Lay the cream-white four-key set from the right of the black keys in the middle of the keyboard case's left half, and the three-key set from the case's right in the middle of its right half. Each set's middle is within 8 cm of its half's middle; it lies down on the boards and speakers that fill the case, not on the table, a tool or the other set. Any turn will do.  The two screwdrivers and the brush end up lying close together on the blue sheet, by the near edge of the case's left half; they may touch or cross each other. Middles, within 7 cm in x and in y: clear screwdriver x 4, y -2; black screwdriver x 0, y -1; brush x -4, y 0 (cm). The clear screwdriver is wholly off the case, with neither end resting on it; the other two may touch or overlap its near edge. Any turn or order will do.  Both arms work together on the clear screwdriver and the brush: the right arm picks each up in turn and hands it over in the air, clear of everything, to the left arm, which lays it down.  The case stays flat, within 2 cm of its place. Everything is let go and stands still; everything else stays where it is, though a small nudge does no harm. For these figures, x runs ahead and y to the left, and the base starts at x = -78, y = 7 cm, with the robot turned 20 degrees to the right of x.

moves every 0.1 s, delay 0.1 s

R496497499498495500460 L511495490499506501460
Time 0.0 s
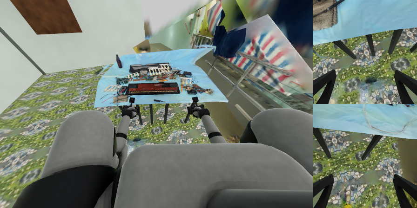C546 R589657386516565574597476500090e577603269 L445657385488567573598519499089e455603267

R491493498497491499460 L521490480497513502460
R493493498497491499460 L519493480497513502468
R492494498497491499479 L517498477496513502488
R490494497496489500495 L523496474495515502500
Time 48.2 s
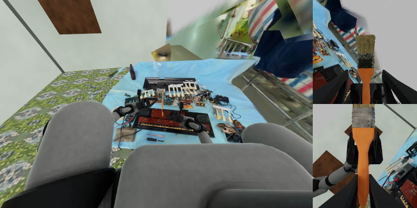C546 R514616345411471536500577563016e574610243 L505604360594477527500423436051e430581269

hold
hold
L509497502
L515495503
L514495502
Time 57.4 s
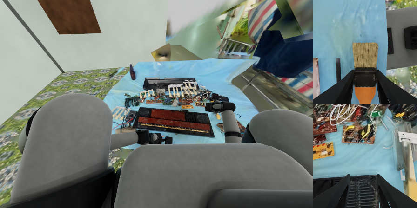C546 R614642372514575564598500480039e586602263 L510664301534594495485500401034e427572269

L500501499500500500513
hold
hold
hold
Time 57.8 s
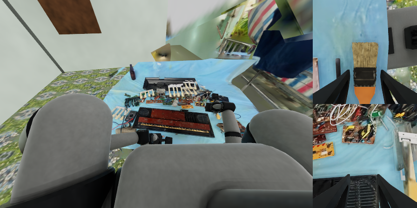C546 R614642372514575564598500480039e586602263 L510664301534594495485500401046e427572269

hold
L500485501500495500500
L500472501500489500500
L501467508500486499489
L497471515500485500489
L497480524500485501495
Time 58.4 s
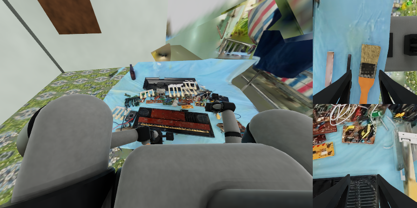C546 R614642372514575564598500480039e586602263 L510652304534594502504501400035e426572268

L500487530500485500500
L501492529500487500500
L503494527499488499500e509508510
L501495531499488499500e511509511
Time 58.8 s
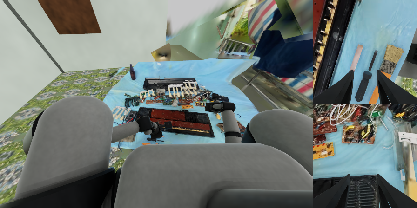C546 R614642372514575564598500480039e586602263 L510648316534594508523499403035e429575270

L499493538500487500500
L501492538501487500500
L503495532499487499500
L502496532499487499500
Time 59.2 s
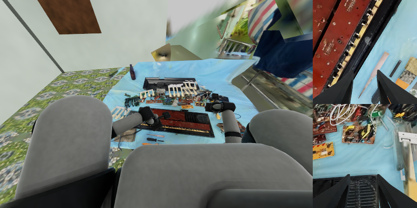C546 R614642372514575564598500480039e586602263 L508645332531594515541501409035e434580273

L502497520500493499500
L502498518499492499500
L497497527499488499500
L496495533500487500500e516505512
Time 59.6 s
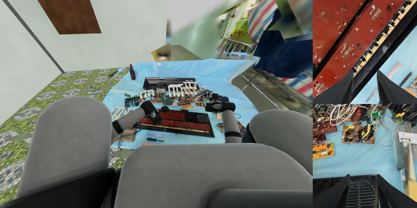C546 R614642372514575564598500480039e586602263 L507644343528594519555501416035e439584276

L493495528501487498500e513506508
L486495529502485498500
L486496523502488499500
L486502513502489497500
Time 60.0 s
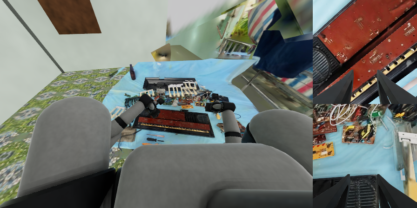C546 R614642372514575564598500480039e586602263 L501641355525593528570502428035e444588277

L478502516504485495500
L482501512504489497500
L484502507503491497500e498507490
L479499511505489495500e497508487
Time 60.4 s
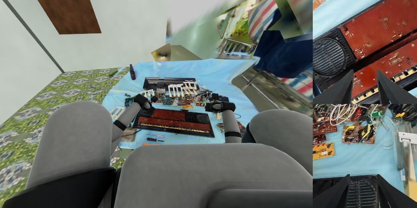C546 R614642372514575564598500480039e586602263 L494642359524590536581502441035e445592273

L475498512505489497500
L476502508505489497500
L475502509505488495500
L475501509504489497500
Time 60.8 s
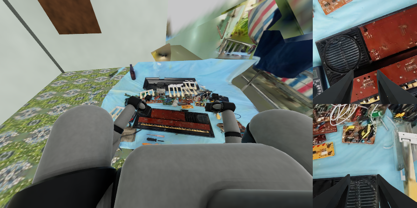C546 R614642372514575564598500480039e586602263 L483642364521587546589503455035e446595269

L478500509505489496500
L475499512506487495500
L476501509505489497500e503506492
L479501509505490496500e505506494
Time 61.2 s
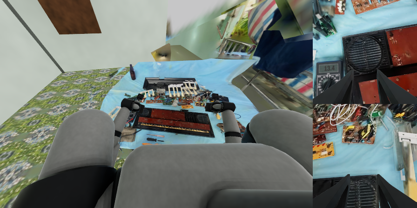C546 R614642372514575564598500480039e586602263 L470641369514581557596501473035e448600264

L472502511505487496500
L473503509504488497500
L478502509505489496500
L471501512506487496500
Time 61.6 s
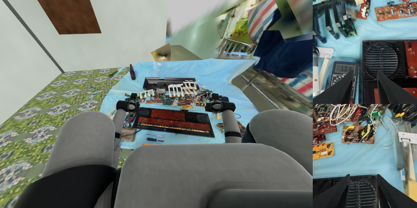C546 R614642372514575564598500480039e586602263 L459641373509576564599498489035e451602262

L473502509504489497500
L477502510504489496500
L472500513506487495500
L475500510505489496500
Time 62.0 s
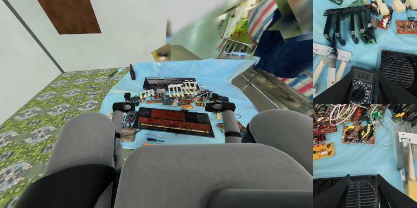C546 R614642372514575564598500480039e586602263 L446642378499571570600494507035e456604263

L477499510505489496500e517503508
L475499512505488496500e520502511
L477500511505489497500
L491497509504495498500
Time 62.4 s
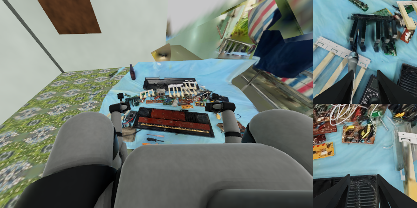C546 R614642372514575564598500480039e586602263 L436643380491568573597489523035e461604266

L490496508503495498500
L485497508503494498500
L486497508503494499500
L491497507503496499500
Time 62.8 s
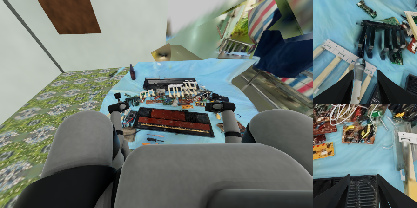C546 R614642372514575564598500480039e586602263 L431643383487566574595486529035e463604268

L493497506503497499500e510499507
L492497504502497499500e510499507
L496498506502497498500
L495497506502497498500
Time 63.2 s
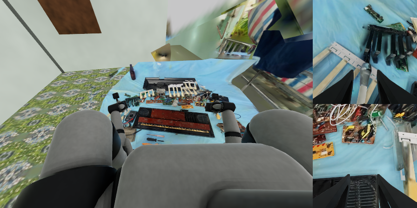C546 R614642372514575564598500480039e586602263 L428643383484564575593485533035e465604270

L493497505502497499500
L496497504
L499497503
L499497502
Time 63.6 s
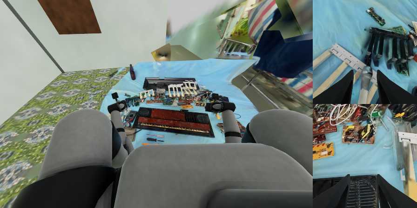C546 R614642372514575564598500480039e586602263 L427643384483564575592483535035e466603271

L499497502
L499498502
L499497502
L499498502
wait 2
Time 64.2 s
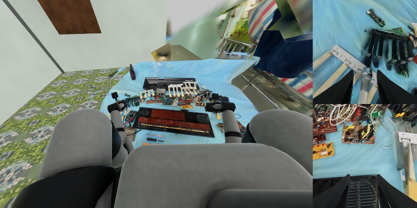C546 R614642372514575564598500480039e586602263 L427642385483563576592483535035e466603272

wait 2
B505497495
B509494491
B513491487
B515489485
B515488484
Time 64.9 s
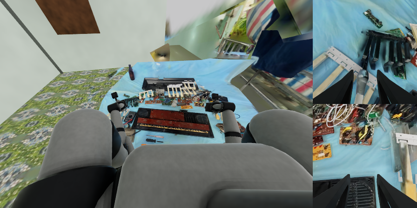C546 R616642372514575564598500479039e587602263 L428642387483563576592483535035e467603273

B515488484
B514488484
B514488484
B514488485
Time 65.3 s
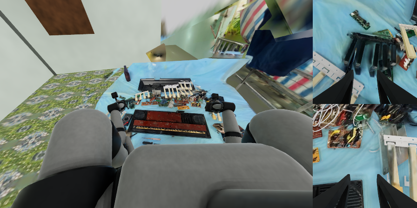C547 R609639374514575564598500478039e580599265 L422640389483563576592483534035e460600276

B515488485
B515488485
B515488485
B515488484
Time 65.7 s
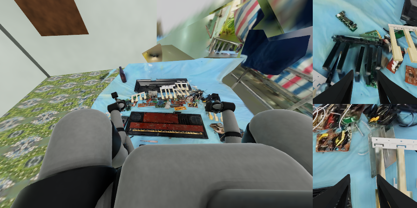C546 R613642375514575564598500479039e584601266 L425642389483563576592483535035e465602276

B515488484
B515488484
B515488485
B515488485
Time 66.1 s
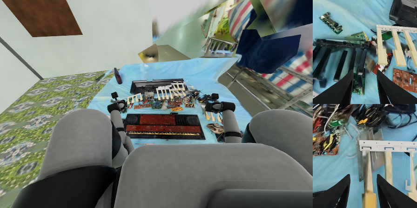C545 R615636379513575565598500481039e588596270 L427636390482563575591483537035e468597277

B514488485
B514488484
B514489484
B515489484
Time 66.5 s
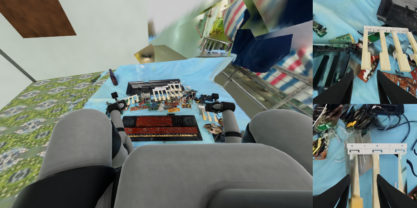C546 R614642375514575564598500479039e585602266 L426642389483563576592483535035e466603275

B511492489
B507494494
hold
hold
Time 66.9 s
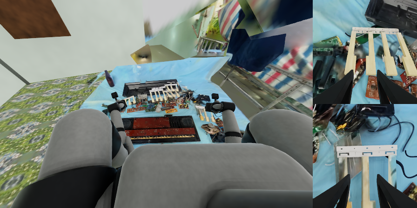C547 R610644374513575565598500480039e582603265 L423644386482563576592483536035e463605273

hold
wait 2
R500503499499500499500 L500502502
R501506499 L501503504
R501507499 L501502505
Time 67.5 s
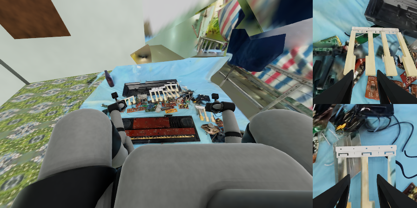C547 R610644374514575564598499480039e582603265 L422645386482563575592483536035e463604274

R501508499498500499500 L502500506501501501500
R501509498 L502501507
R501508498 L503503506
R501506500 L502502506500501501500
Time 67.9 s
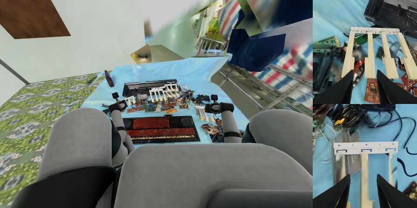C547 R610647373514576563598499480039e582603265 L422647388481563575592484536035e463603275

R501508499499500499500 L504501507
R501508499 L503500507e505497507
R501507499498500499500 L503501506500501501500e506497507
R501508499 L503501507
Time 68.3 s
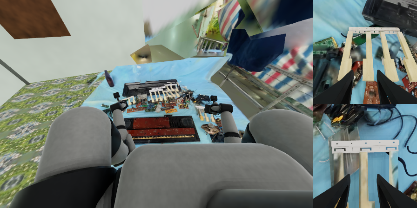C547 R610650373514577562598498480039e582603265 L424648390482563575592485535035e463602277

R500507500e495501502 L501502505
R501506500 L501502505
R498507500499500501500 L501503506500501500500
R501507500 L502503505
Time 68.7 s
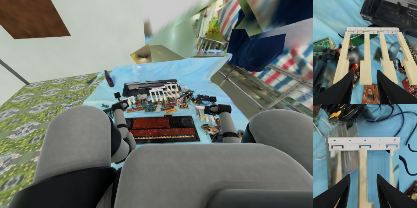C547 R611652372515578561598497480039e581604265 L424650392482563575593485535035e464601279

R501508500 L501502504
R500506502 L501503504
R499505502 L501504503
R498506502 L502504503
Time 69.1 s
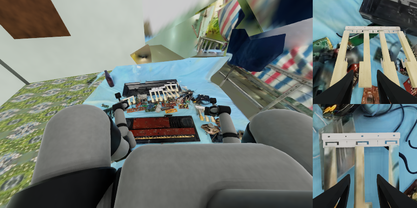C547 R612655372515579560598496480039e581604265 L424652393482563575593485535035e463600280

R498507502 L502504503
R498507501 L502503503
R497507502 L501504503
R498507502 L501504503
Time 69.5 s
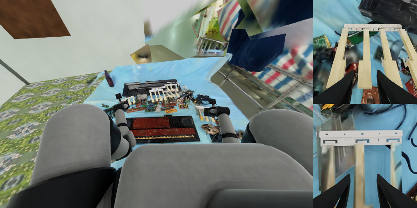C547 R612657372516578560598496480039e581604265 L424654394482563575593485535035e463600281

R498507501 L501504502
R498506502 L501504502
R498507502 L501504503
R497507502 L501504502
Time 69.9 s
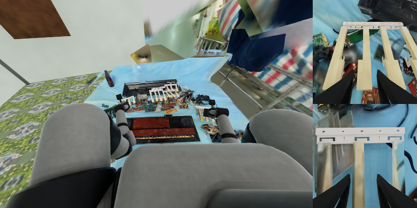C547 R612660371515579560598496480039e581604266 L425657394482563575593485535035e463599282

R498503502
R498500503 L500498502
R498499503 L499498502
R498500502 L499498501
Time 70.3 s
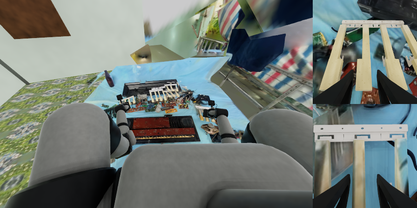C547 R612661371515579560598496480039e581604266 L425657394482563575593485535035e463599282

R498500502
R498500502
R498501501
hold
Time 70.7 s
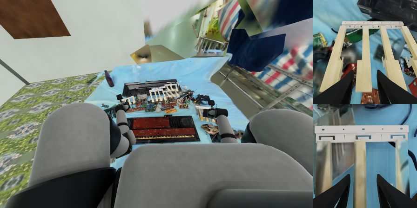C547 R611661372515578560598497480039e580604266 L425657394482563575593485534035e463599283

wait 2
R498500501
R497500501
R497500501499500500461 L500500501500500501464
R500499500499500499461 L500500500500500501464
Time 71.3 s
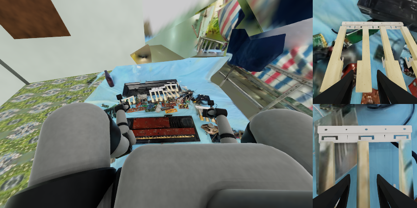C547 R610661372514578560598497480024e580604266 L425657394482563576593486534020e463599283

R501499500500500499477 L501501500500500500480
R501500498500501500486 L501501500500500500487
R502500498499501500487 L501500501500500500487
R501501499499500500488 L501500500500500500487
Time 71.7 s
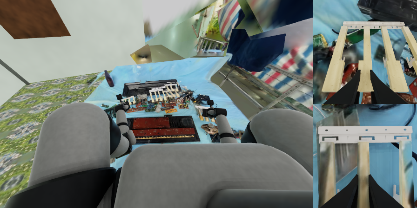C547 R610661373514579560598497481013e580604266 L425657394482563576593486534013e463599282

R501500499500500500488
R501488497 L501488497
R500476496 L502475495
R500468496 L504471490
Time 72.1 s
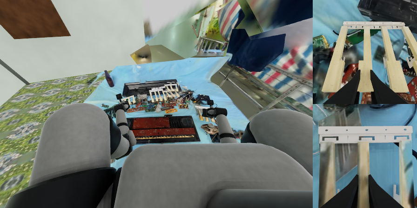C547 R608658371513579559598498481013e580604265 L424651394481562576593486534014e464601280

R502468495 L507476484500501500490
R495472492500499499490 L509489479499509499490
R490478488499497499490 L509496478499517499490
R481486485497490499490 L506500475499520500490
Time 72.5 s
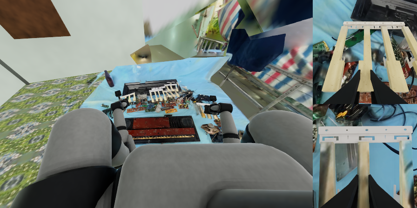C547 R606645369512579560599497483013e582604262 L430643388493561579596483522014e461605272

R475492483496484499490 L506502474499520500490
R468499482496482500490 L509505474499519500490
R467504481496483500490 L509505475499518500490
R476505485497488500490 L507504482499513500490
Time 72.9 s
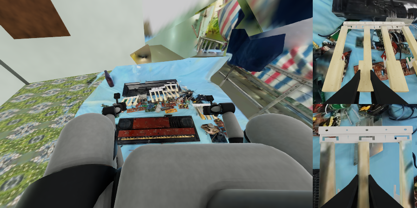C547 R595643362501581558600495505013e588603256 L432643379514561578598483496014e451606261

R476503485497487500490 L507502483500513500490
R470502484496485499490 L510500481500516499490
R474502487497487500490 L506502482499512500490
R476503486497488500490 L506503482500512500490
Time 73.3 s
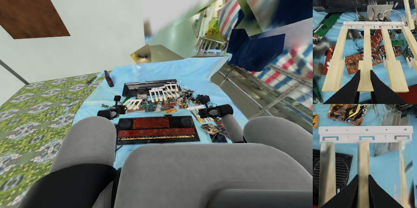C547 R585644358493583555598495521013e593601252 L435643373527561574596482480014e444605254

R472503484496485499490 L509501480501516500490
R473501487497487500490 L504501482500513501490
R477501487498488500490 L504502482500513500490
R472501486497485500490 L509500480500516499490
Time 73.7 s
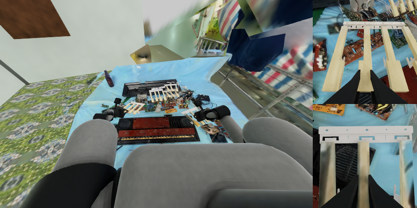C547 R575645352484586549592495539013e599597250 L439644366543560568589481459014e438602248

R473502487497487500490e517484503 L506501483500512500490
R477500488498488499490e517482506 L505501483500512500490
R476497490499485498490 L508501479500516499490
R476498490498487500490 L505501483500512500490
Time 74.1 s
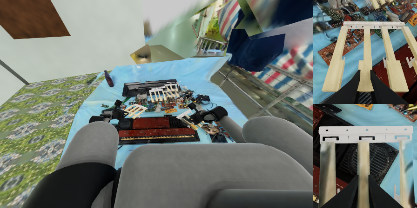C547 R562647345475588540582498557013e604591252 L443644358557559557579481441014e433599244

R478499489498488500490 L505502483500512500490
R474498488498485499490 L508502478500516499490
R475499489498487500490 L504503482499512500490
R479498492499488499490 L503504482499512500490
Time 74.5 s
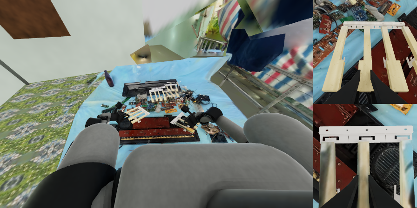C547 R552648338468590530570502571013e607586256 L445644352567558547567481428014e429596242

R475499490499485499490 L507502479500516499490
R478500490498488500490e506483516 L505503482499512500490
R488505496499492499490e503487513 L505505481499513500490
R492512498500493498490 L509506476500518499490
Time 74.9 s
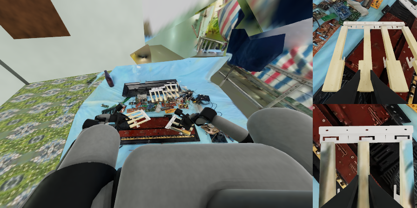C547 R543648334464591522558503582013e608582261 L448644345575556534551482416014e426594241

R493519497500495500490 L506512478499515500490
R495521499 L504516484499511501490
R499515501 L503521490499506500490
R497509499 L500522497
